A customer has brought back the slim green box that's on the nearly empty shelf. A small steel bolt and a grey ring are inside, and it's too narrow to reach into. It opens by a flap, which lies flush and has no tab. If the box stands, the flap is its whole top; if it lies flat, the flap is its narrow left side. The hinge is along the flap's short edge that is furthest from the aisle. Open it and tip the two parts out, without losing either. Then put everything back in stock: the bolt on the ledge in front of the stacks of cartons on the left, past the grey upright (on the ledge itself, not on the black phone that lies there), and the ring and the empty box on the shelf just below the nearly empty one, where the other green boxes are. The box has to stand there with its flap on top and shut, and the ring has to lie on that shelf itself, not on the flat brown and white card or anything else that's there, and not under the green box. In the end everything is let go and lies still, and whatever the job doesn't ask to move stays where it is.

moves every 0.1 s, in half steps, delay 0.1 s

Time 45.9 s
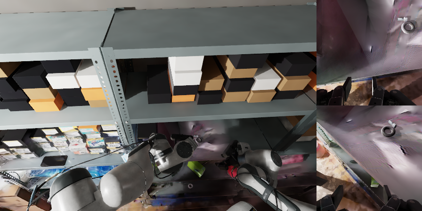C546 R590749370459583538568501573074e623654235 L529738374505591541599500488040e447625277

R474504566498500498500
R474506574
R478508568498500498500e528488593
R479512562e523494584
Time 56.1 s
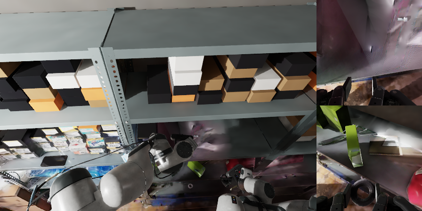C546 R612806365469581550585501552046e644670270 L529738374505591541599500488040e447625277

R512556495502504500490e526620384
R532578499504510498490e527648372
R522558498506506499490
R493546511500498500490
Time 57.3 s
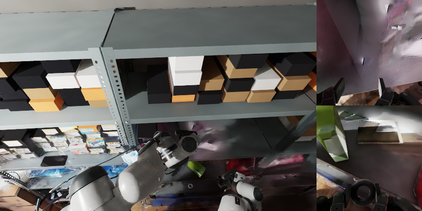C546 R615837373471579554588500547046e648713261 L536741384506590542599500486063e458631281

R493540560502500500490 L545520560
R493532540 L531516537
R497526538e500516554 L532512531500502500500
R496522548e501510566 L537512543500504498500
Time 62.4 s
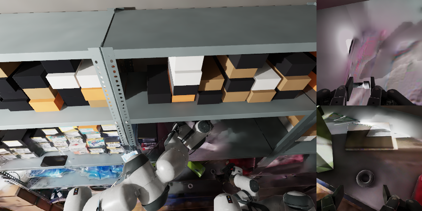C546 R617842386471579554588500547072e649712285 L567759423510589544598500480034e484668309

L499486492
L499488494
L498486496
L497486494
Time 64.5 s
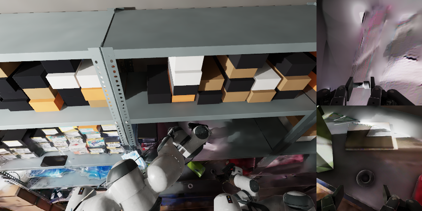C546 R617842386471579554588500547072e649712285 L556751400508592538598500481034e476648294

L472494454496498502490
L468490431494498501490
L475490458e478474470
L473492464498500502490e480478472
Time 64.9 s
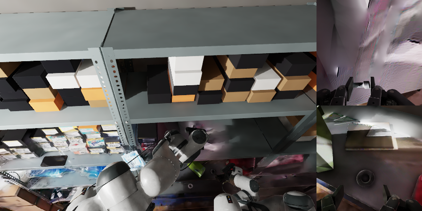C546 R617842386471579554588500547072e649712285 L550750389507593535598500482034e470641288

L472492452496500502490
L465486433494498500490
L473486462
L473484468496500502490
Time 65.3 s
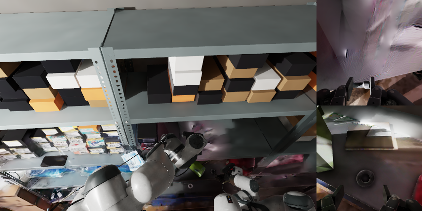C546 R617842386471579554588500547072e649712285 L544748379506594532599500483034e464635283

L469480461494498501490
L463470441492498501490
L475478466
L465468465496498502490
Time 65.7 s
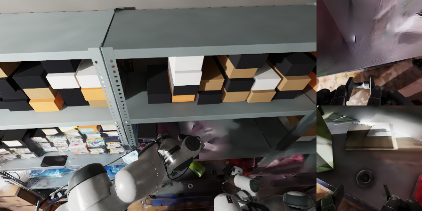C546 R617842386471579554588500547072e649712285 L538744370505596528599500484034e453628283

L452452448492498501490
L447442431486500501490e346450590
L455454464492498501490e353474628
L454440478496496500490
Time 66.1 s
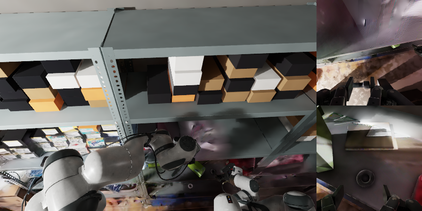C546 R617842386471579554588500547072e649712285 L529736360504598521599499484034e431622293

L444438445492498503490
L435412442490496501490
L428418452490496503490
L433434442490498503490
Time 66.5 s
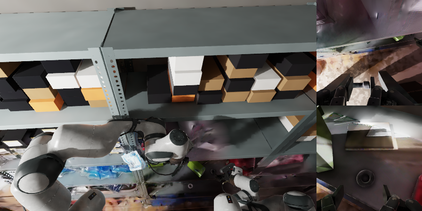C546 R617842386471579554588500547072e649712285 L515720348502599513599500487034e401625313

L439446457494498501490
L436454473494496501490
L444468479494496501490
L444474477494498500490
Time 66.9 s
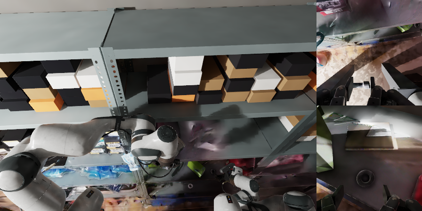C546 R617842386471579554588500547072e649712285 L505711341501600508599500488034e386630315

L435476483494498500490
L429480486494496500490
L431484490
L430488492498498502490
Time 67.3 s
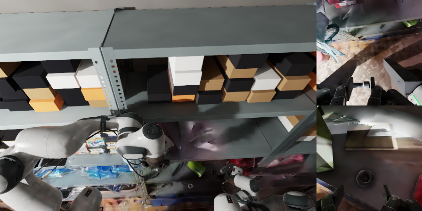C546 R617842386471579554588500547072e649712285 L490707337501600504599500490034e371638314

L428492494496498502490
L452492500
L452492498
L442494495498498500490
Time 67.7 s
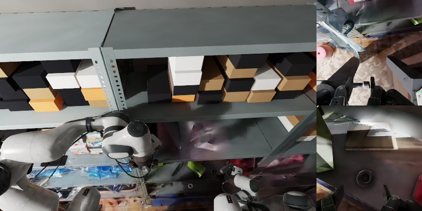C546 R617842386471579554588500547072e649712285 L479706336500600502600500491034e361644311

L424492496498496500490
L446494500
L452494496498498500490
L446492494496498502490
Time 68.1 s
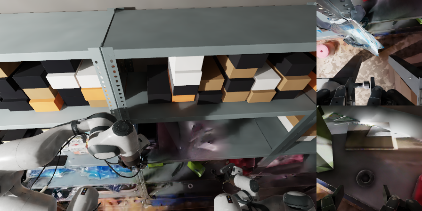C546 R617842386471579554588500547072e649712285 L466705336500600501600500492034e351654305

L424490496
L444492499
L450496496498498500490
L444496495
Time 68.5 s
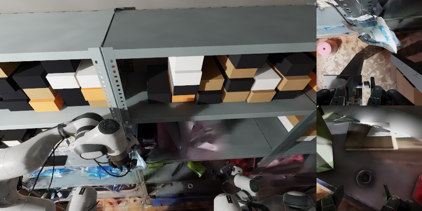C546 R617842386471579554588500547072e649712285 L454705335500600499600500494034e344662299

L426492496496498500490
L446494498
L452502502
L446506504
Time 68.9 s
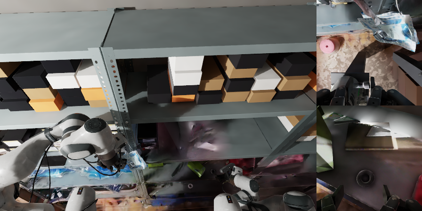C546 R617842386471579554588500547072e649712285 L443704334500600497600500495034e338671292

L427506508502500500490
L449504506
L457512508504500498490e491522435
L451516514508502501490e496520427
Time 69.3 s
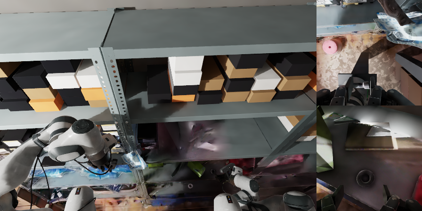C546 R617842386471579554588500547072e649712285 L432706336501600498600499495034e335679285

L430520518508502499490
L451512508
L463518513506502499490e505520436
L458524525508504501490e512512429
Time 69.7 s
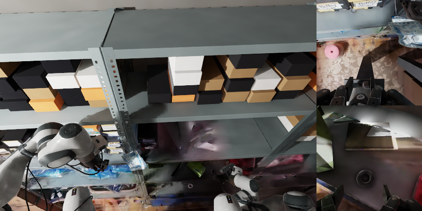C546 R617842386471579554588500547072e649712285 L422709338502600503600499493034e334687271

L436532527510504499490
L451520514508502497490
L463522515508504499490e520524427
L458528525508506501490e526508426
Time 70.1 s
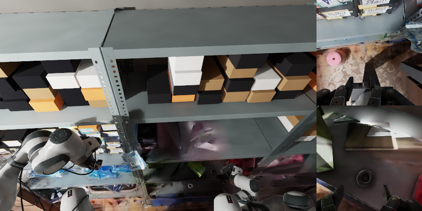C546 R617842386471579554588500547072e649712285 L412714342502600509600499490034e337694257

L435532531512504499490
L449522514510502497490
L461524515508502497490e534520435
L456528526508504501490e538496435
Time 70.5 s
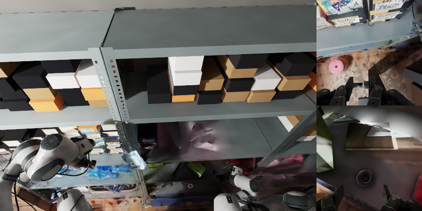C546 R617842386471579554588500547072e649712285 L403720346504599517599498487034e343700244

L433532531510504501490
L451522512508502499490
L461524515508504497490e545502444
L454528526510506499490e547484446
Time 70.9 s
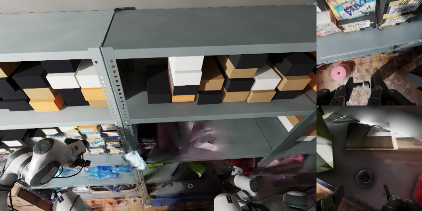C546 R617842386471579554588500547072e649712285 L393725351505597523599499484034e350702232

L434536527512504499490
L453524512508502499490
L466528519506502499490e531482470
L459534533508502501490e528454474
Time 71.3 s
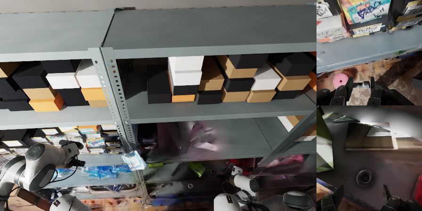C546 R617842386471579554588500547072e649712285 L384731355506595529598499481034e358702223

L439544533510502499490
L459526513508502499490
L474530520508500497490e515474489
L473540536508500499490e506444500
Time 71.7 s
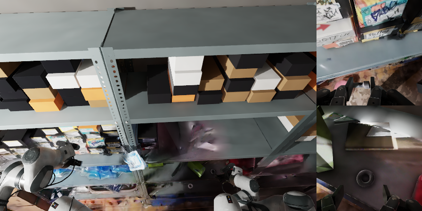C546 R617842386471579554588500547072e649712285 L376738361508593535598499479034e362698220

L461554537508500501490
L470534524
L482528521506500499490e493484509
L480526520e493466511
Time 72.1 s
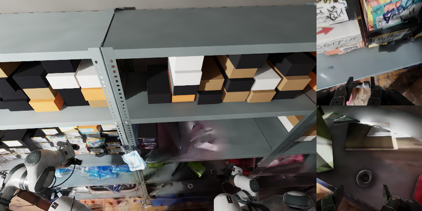C546 R617842386471579554588500547072e649712285 L372746368509591540598500479034e362691221

L476530518504498500490
L483522517
L487518515504498498490e491488511
L485514511e495478510
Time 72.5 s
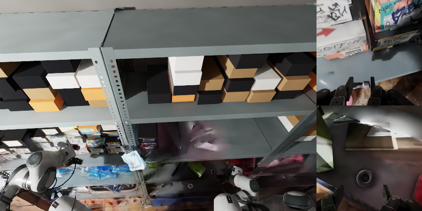C546 R617842386471579554588500547072e649712285 L370751371509590543598500479034e360688223

L483512507
L485512507500500500490
L487512509
L487514509502498500490
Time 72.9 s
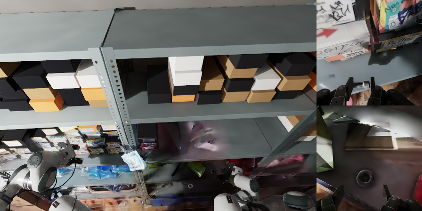C546 R617842386471579554588500547072e649712285 L369754373510589544598499479034e359685225

L488508505e500486504
L490504501e502484502
L490502499
L492500499
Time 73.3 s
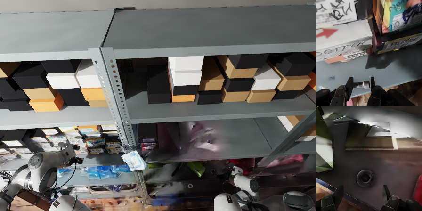C546 R617842386471579554588500547072e649712285 L368755373509589545598500479034e358685225

L492500499
L494500498
hold
hold
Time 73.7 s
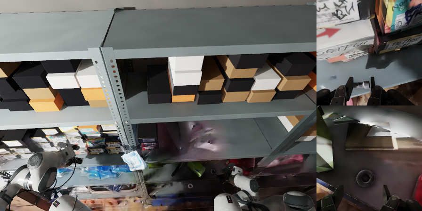C546 R617842386471579554588500547072e649712285 L368755373509589544598500480034e358684226

hold
L497512508
L497524516
L498534526
L500532528
L499522516
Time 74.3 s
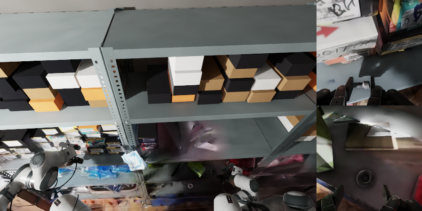C546 R617842386471579554588500547072e649712285 L367759376509589544598500480034e355685229

L498514504
L498510498e504486500
L500510500e502486502
L502506500502502500529
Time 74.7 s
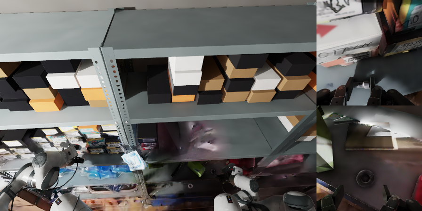C546 R617842386471579554588500547072e649712285 L367762377509589544598500480034e353684231

L502502502502500500529
L500502500500500498529
L500502500500500500521
L500502500500500500512
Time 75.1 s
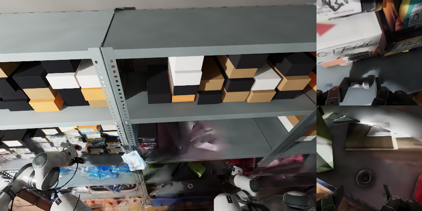C546 R617842386471579554588500547072e649712285 L367762377509589544598500479055e353683232

hold
hold
hold
hold
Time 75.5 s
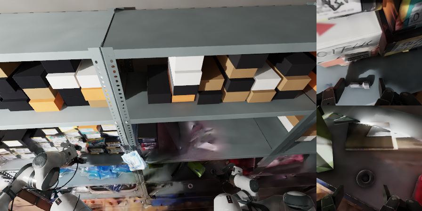C546 R617842386471579554588500547072e649712285 L367763377509589544598500480063e353683231

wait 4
L499478490
L496458480
L495444469
L495448467e547480460
L498450472e541488465
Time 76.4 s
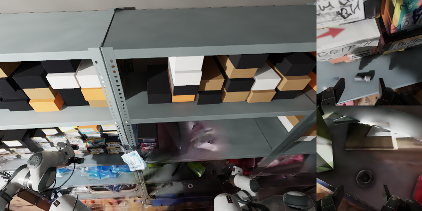C546 R617842386471579554588500547072e649712285 L366755374509589545598500480063e358682226

L496450474
L498470482
L501490492
L504502500
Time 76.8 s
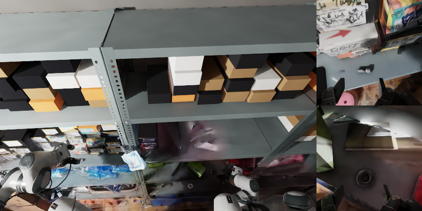C546 R617842386471579554588500547072e649712285 L365747369509589544598500480063e364681221

L504498504
hold
hold
hold
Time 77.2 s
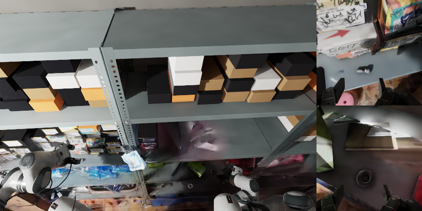C546 R617842386471579554588500547072e649712285 L365747370509589544598500480063e364681221

hold
hold
hold
hold
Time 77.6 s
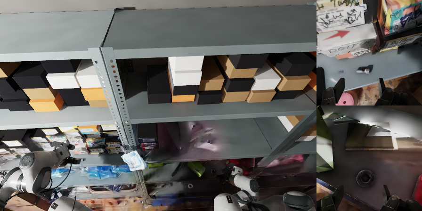C546 R617842386471579554588500547072e649712285 L365747370509589545598500480063e364681221

hold
hold
hold
hold
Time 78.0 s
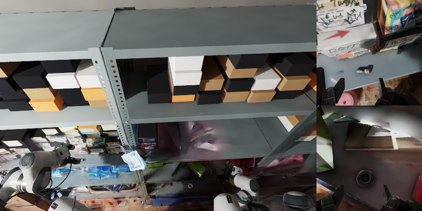C546 R617842386471579554588500547072e649712285 L365747370509589544598500480063e364681221

hold
hold
hold
hold
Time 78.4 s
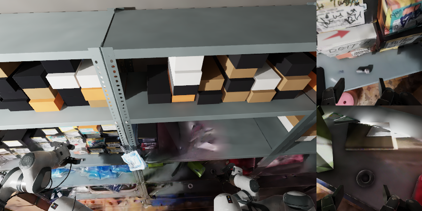C546 R617842386471579554588500547072e649712285 L365747370509589544598500480063e364681221

done
